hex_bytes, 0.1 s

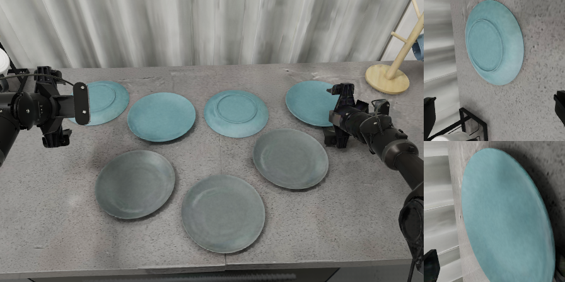R 315 605 584, -8 55 83, 4 84 -55, 98. L -330 506 497, -7 68 73, 6 73 -68, 98. Camera 657, 0 78 62, 100 0 0

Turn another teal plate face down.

8047EC811800800800000800800800800800800003
